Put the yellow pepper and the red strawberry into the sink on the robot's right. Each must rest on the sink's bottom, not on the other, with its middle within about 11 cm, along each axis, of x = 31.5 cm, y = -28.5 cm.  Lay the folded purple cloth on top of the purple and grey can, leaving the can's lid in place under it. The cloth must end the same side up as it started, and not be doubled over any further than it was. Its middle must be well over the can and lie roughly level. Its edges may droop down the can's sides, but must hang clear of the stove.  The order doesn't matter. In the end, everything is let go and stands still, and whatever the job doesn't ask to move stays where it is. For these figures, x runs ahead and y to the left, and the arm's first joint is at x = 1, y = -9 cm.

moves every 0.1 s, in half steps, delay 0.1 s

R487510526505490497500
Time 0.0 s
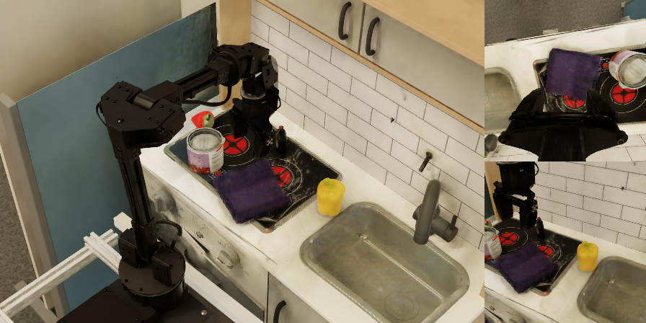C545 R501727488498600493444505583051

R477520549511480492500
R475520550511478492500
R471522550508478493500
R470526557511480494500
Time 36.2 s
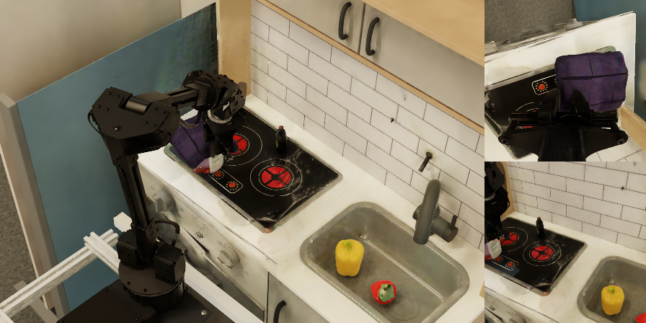C545 R486739499490596524454474585011

R507522496
R507518496
R508512498
R506508499
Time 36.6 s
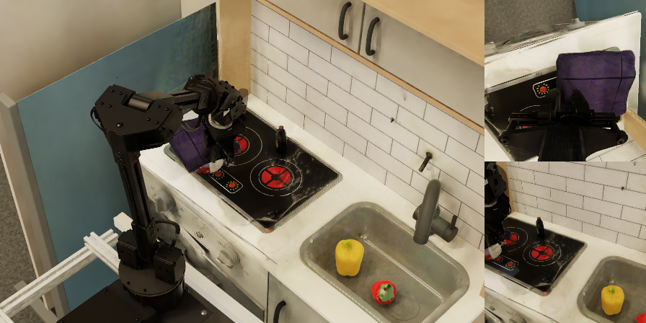C545 R486741499489596524454474585011

R505508497
R506506499
R506506499
R506504499
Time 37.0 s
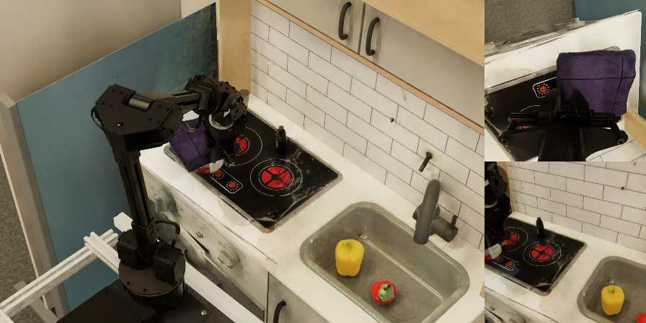C545 R486741499489596525455473585011

R504504498
R501504497
hold
hold
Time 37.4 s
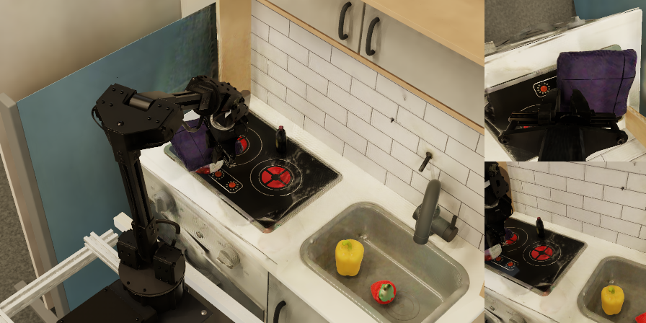C545 R487742499489596525455473585011

hold
R500502500500500500522
R500502500500500500522
R500500500500500500517
R499496503
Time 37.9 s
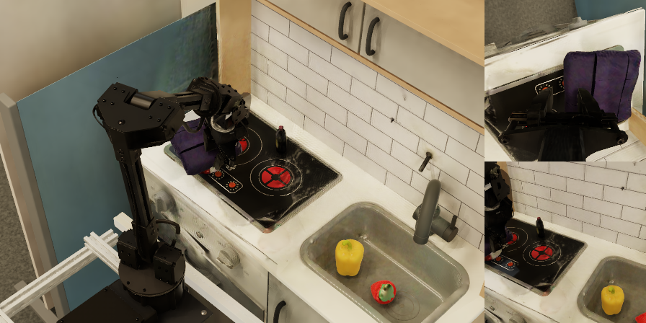C545 R487743498489597524456474586031

hold
R501496502
hold
R510466492
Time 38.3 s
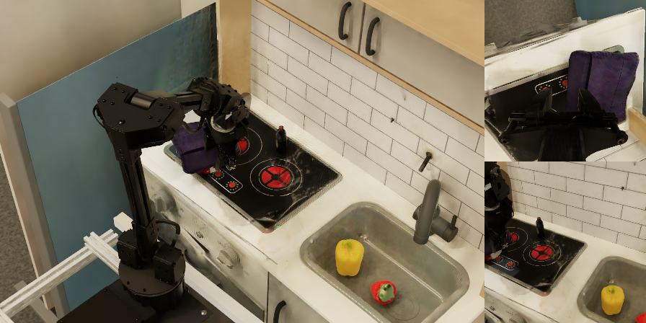C545 R487743498489597524456474586032

R520434482
R545416473
R568414465
R575428461
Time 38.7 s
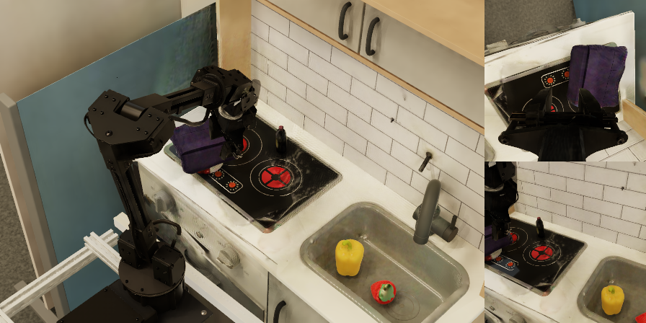C545 R491731495487596524455473585032

R576440463
R547466477
R520490487
R503498494
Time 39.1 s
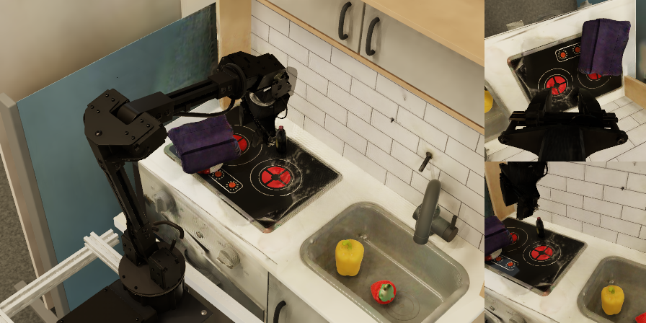C545 R502721490489596526457472585032

R500500496
R499502494
R500500496
hold
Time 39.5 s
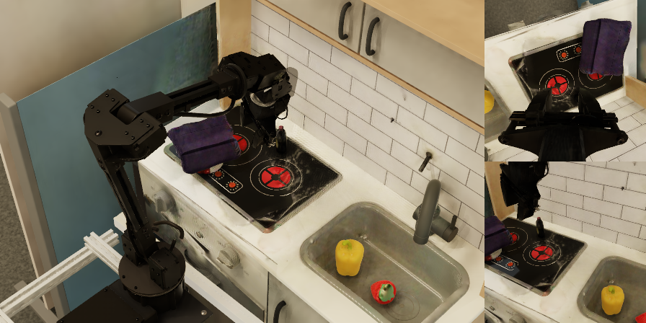C545 R503721490489596526457472586032

hold
hold
hold
hold
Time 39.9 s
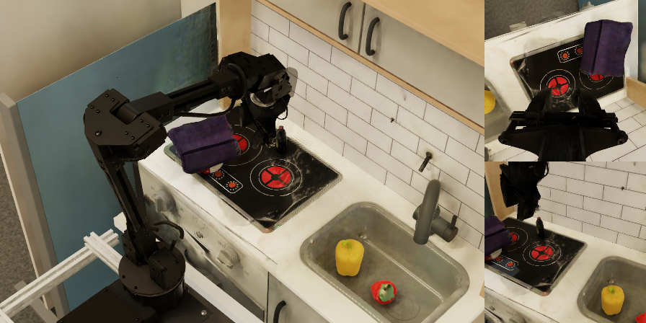C545 R502721489489596525456473586032

hold
hold
hold
hold
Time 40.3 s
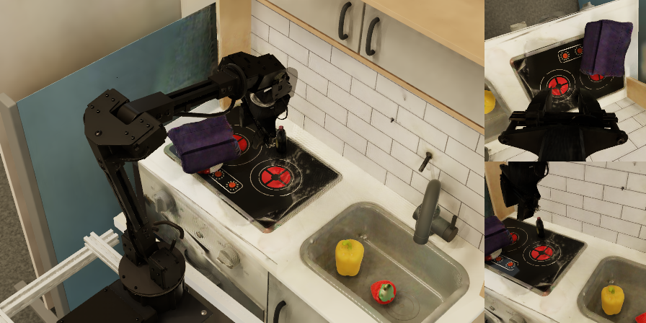C545 R502721489489596525456473586032

hold
hold
hold
hold
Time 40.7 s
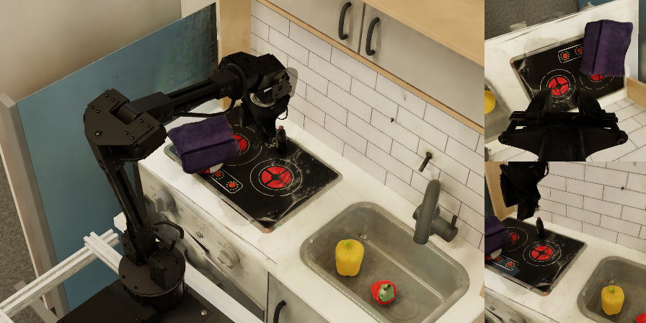C545 R502721489489596525456473586032

hold
hold
hold
hold
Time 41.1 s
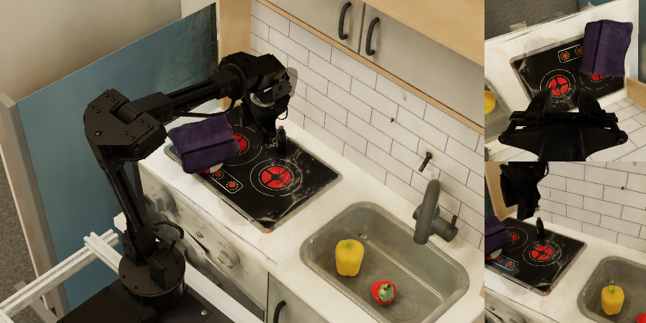C545 R502721489489596525456473586032

done
